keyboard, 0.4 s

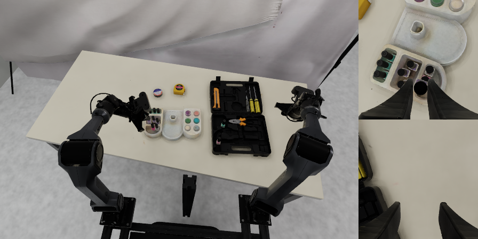R 491 825 513, 18 93 33, 89 0 -46, 40. L -159 804 497, 47 84 29, 31 15 -94, 13. Camera 962, -1 86 51, 100 2 0

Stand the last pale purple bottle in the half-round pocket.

L> a9 f10 w2 x13
